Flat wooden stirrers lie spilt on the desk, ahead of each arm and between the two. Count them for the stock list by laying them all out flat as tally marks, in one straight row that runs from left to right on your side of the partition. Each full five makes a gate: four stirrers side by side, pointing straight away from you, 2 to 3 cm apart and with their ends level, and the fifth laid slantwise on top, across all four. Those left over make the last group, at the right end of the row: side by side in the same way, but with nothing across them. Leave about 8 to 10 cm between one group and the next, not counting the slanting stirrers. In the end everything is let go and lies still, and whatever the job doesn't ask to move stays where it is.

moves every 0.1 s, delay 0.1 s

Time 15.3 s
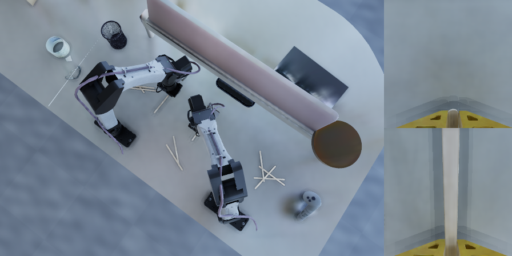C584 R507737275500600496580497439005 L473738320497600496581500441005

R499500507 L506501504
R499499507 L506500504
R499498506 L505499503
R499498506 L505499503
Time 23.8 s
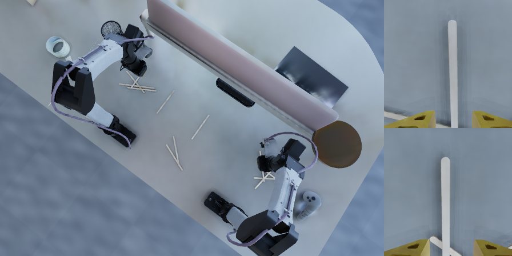C584 R578731238501600502600498509026 L436731343501600503584501446022

R495521493496501503500 L496526489494498502500
R496519494496502502500 L496523489494498502500
R496519494496501502500 L496523489494498502500
R496520494496501503500 L496523489495498502500
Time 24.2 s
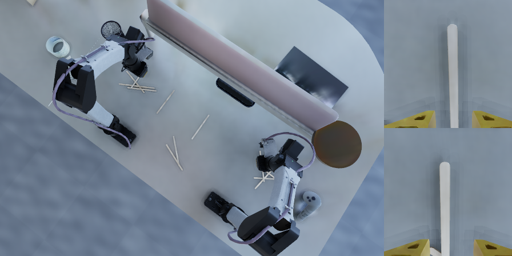C584 R578734238501600502600498509026 L436734343501600502584500446022

R495519493496501503500 L496523489495498502500
R495516493496501503500 L495520488495498503500
R495514493496501502500 L496517488495498502500
R496512494497501502500 L496516489495498502500
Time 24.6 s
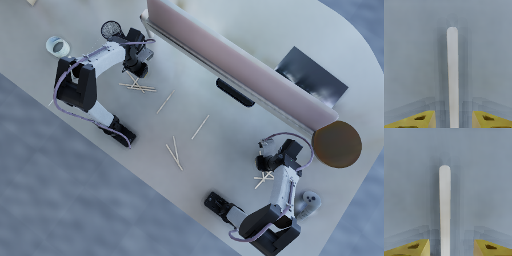C584 R578736238501600501600499509026 L436736343501600502584500446022

R495512494496501502500 L496515490495498502500
R496512494496501502500 L496515489495498502500
R496512494496501502500 L496515490495498502500
R496510494497501502500 L497512491496498502500
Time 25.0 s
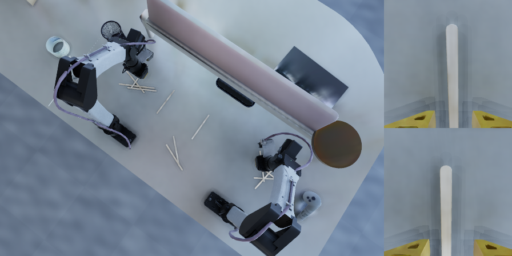C584 R578737237500600500600500509026 L435737342500600500584500446022

R498505497 L498507495
L499502498
L500502498
L500502498
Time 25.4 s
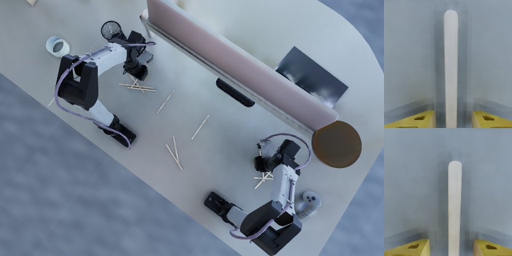C584 R577739236499600499600501508026 L435739341499600498585500448022

L500502498
L500502498
L500502498
L500502499
L500502499
L500502498
L500502498
R500502500500500500495 L499502498499501501495
R500502500500500500495 L499502498499501501495
R500502499500500500490 L500502498499501500490
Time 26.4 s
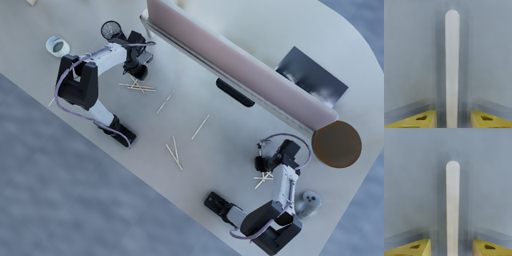C584 R577739236500600499600501508023 L435739341499600498585500448019

R498502499500500501490 L500502498499501500491
R498502499500500501490 L502499501501501499493
R498502499499500501493 L503495504502501499495
R500499501500500500494 L506489503502501498495
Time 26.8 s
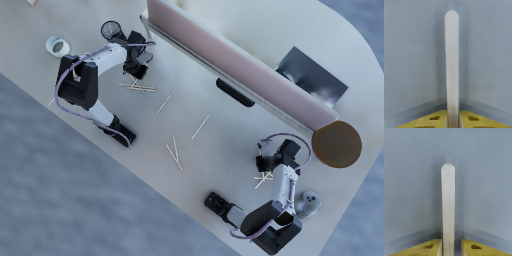C584 R577739237500600499600500508009 L435739341499600499585501448006

R502495503501500499495 L509483502503501498495
R497487508502500499495 L516479497503501498500
R493479513503500498500 L521474494504501498500
R484474520503504498500 L527472492506501497505
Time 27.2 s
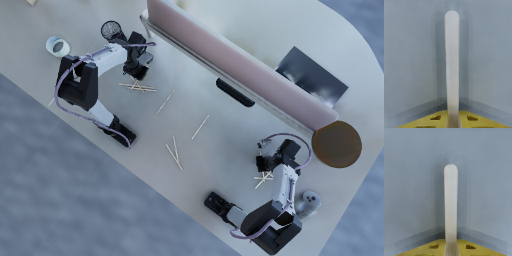C584 R577739236499600498600501507004 L436738339498600497585500448005

R479470528505506497505 L528472493507500497500
R476469534507511495500 L528475490506499497500
R475470535507514495500 L527479488505499498500
R473473534507516496500 L527480487505499498500
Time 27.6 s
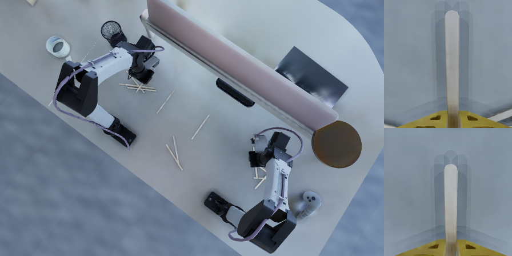C584 R567735242498600496600502504005 L443734333498600498584500446005

R472475533506517496500 L526481486504499498500
R470477532506517497500 L525482485504499498500
R469478531505517498500 L526483485504499497500
R468482530504518498500 L527483485504499497500
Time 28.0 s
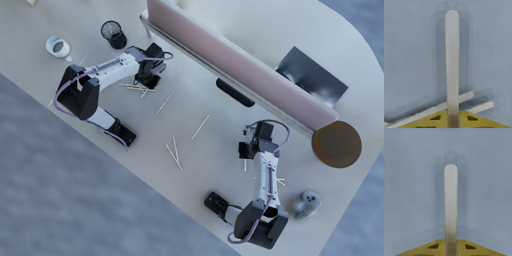C584 R556732250500600497600500491005 L450733327497600497583501444005

R468485530504518499500 L527484484504499497500
R467487529503518499500 L527485484504499497500
R467487529503517499500 L528485484504499497500
R465487530504517499500 L528486484504499497500
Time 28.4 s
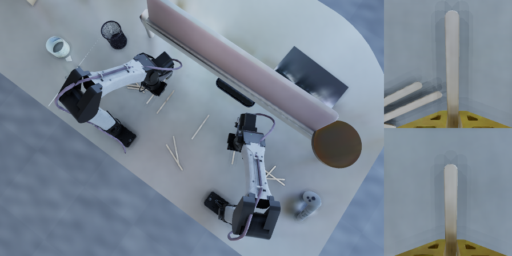C584 R545730257500600497597499477005 L457733319496600497582501443005

R465488529504517500500 L529487484504498497500
R465489528503517500500 L529490485503498497500
R465490529503517500500 L529493484502498497500
R463492529503517500500 L527498485502499498500
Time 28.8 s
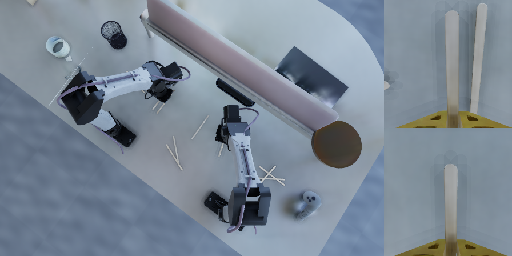C584 R533731264500600496593498464005 L464732312497600498581502442005

R463493528504516500500 L525502485
R475492520504512501500 L520499492502499497500
R478494518503511501500 L517499496502499497500
R480495518503511501500 L514500499502499497500
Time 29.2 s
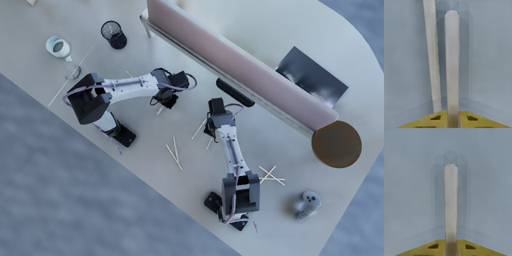C584 R523732270500600496588497452005 L468735307495600498581502442005

R477496519503509501500 L513502498
R481494514503507501500 L510500498
R486495513504506501500 L508500499
R489496512504505501500 L506500499
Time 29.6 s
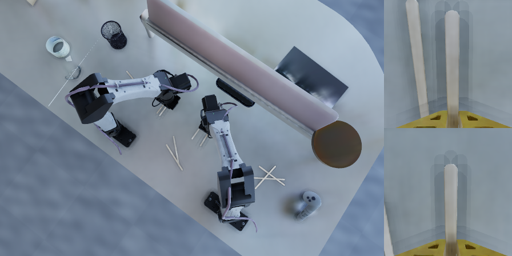C584 R518735273501600495583497445005 L471736307497600498582502443005

R490497511504504501500 L505501499
R489497512504503501500 L504501498
R491493512504502501500 L503501498
R492494511504501501500 L502502498
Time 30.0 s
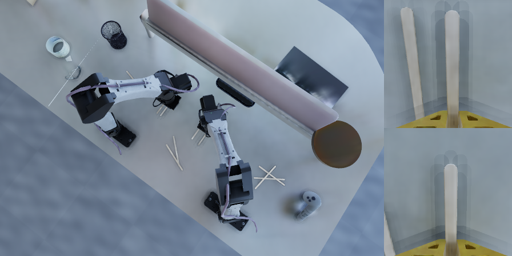C584 R517738273501600493581495441005 L471737307498600499582501443005

R493495512505500502500 L502502498
R493494511505499502500 L502502498
R493495508504499501500 L502501498
R494496506503499501500 L502501498
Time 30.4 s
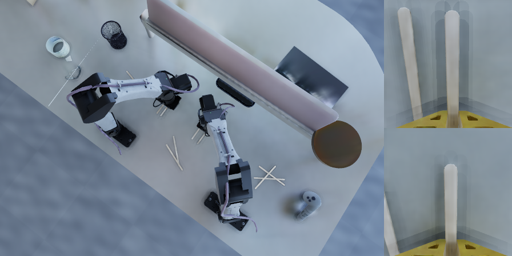C584 R516738275500600495580497440005 L471738307498600499582501443005

R494496505 L502500498
R495496504 L502500498
R495496504 L502499498
R495496504 L502499498
R495496504 L502499499
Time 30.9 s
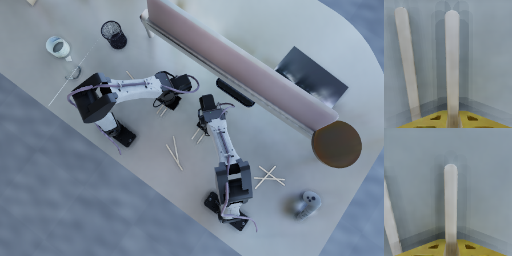C584 R516739275500600496580497440005 L472738306498600499582501443005

R495496504
R495496503
R495496503
R497496503
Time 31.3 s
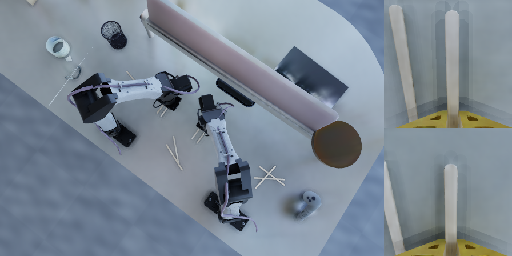C584 R516739275500600496580498440005 L472738306498600499582501442005

R499496503
R500496503
R500496503
R500496503
R500497502
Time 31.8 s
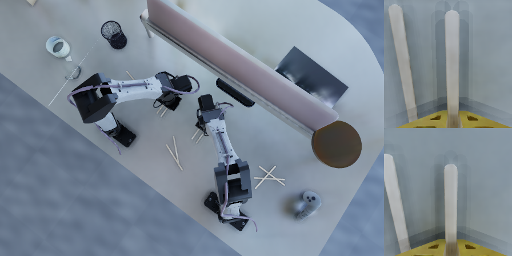C584 R515738276500600497580498440005 L472738306498600499582501442005

R500498501
hold
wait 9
R501498500500500500517 L501499500500500500517
R500498500500500500517 L501499500500500500517
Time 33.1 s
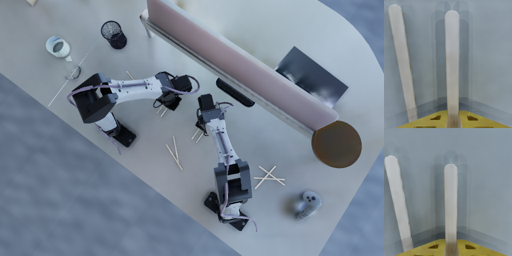C584 R515738276499600497580499440007 L472738306498600499582501442008

R500498500500500500511 L501499500500500500511
R500498500
R504489502503500500500 L505493503501500498500
R508480503505500501500 L508489505502500496500
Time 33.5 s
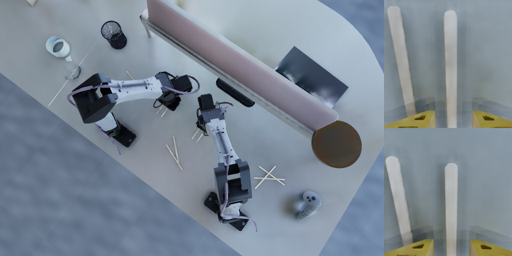C584 R515738276499600497580499440021 L472738306498600499582501442022

R518474495505501501500 L504484506501501496500
R526474486503501501500 L497480506501502498500
R535481474 L493476508501507498500
R536490467497501500500 L491475510502512497500
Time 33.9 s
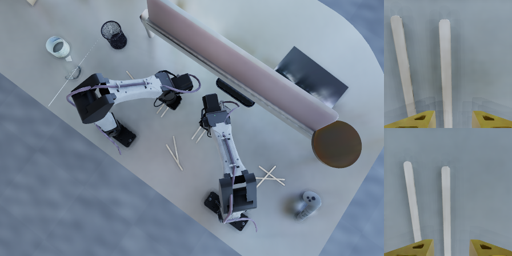C584 R519729277498600505579505439021 L473735307499600500581500441022

R535495464496500500500 L488477512502516497500
R535496464496500500500 L485479512501518498500
R535497464496500500500 L484481513501520499500
R535497463496500500500 L484482513501520499500
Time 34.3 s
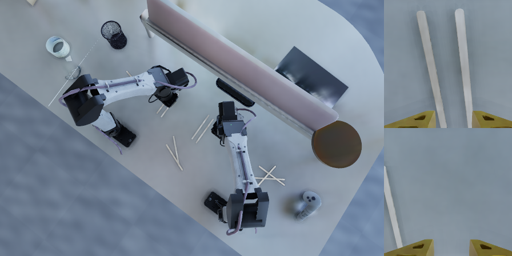C584 R531724268499600505578504437021 L469729309499600500573500432022

R534498462495499500500 L483483513501521498500
R534499462495499500500 L482483512501521498500
R533500463496499500500 L481484512501521498500
R533501463496499501500 L480485511501521499500
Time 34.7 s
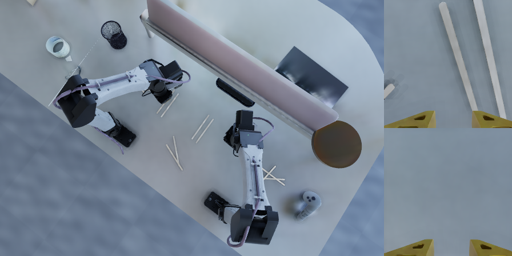C584 R542720259500600504576503435021 L464725313499600500560500420022

R532501462496499501500 L480486511501521499500
R532502462495498501500 L479487511501521499500
R531502462495498501500 L479488511501521499500
R531503463495498501500 L478488511501521500500
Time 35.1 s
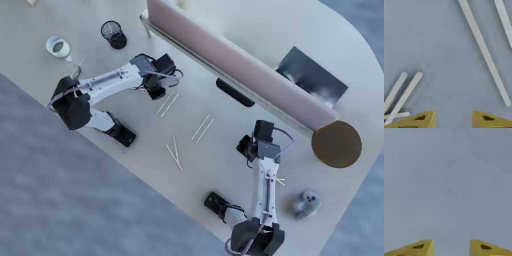C584 R554718250500600503574502432021 L458722316499600499545500411022

R530503462496498501500 L477489510500522500500
R529503462496497502500 L477489510500522500500
R528503462495497502500 L478489511501522499500
R528503464496497502500 L479489511501522499500
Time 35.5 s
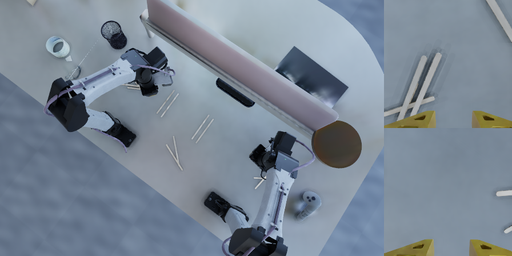C584 R566716240501600503572501430021 L452720319498600498528499404022

R517505473496496502500 L485491508501516499500
R515504476497496502500 L487492507501515499500
R514504477497497502500 L488491507502514499500
R517503476497498502500 L487491507502514499500
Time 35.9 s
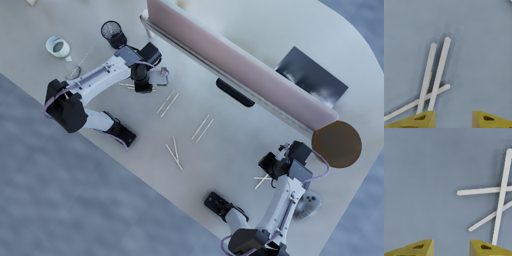C584 R574715233500600501572501431021 L448719321498600498513498401022

R510503483498498502500 L491492506502510499500
R508502487498498501500 L492492505501510499500
R508502488 L491493505501509499500
R510502487 L491493505501509499500
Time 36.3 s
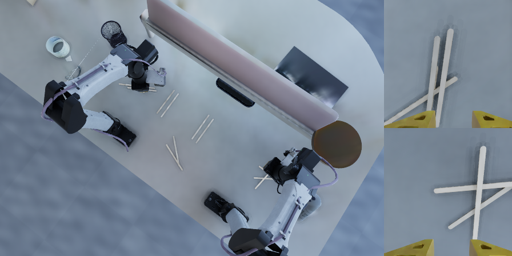C584 R578715229500600500572501431021 L446718322498600498504498400022

R509501488 L492494504501509499500
R508501490 L493494503502508499500
R506501493 L494494503502506499500
R507501493499500501500 L494494503502506499500
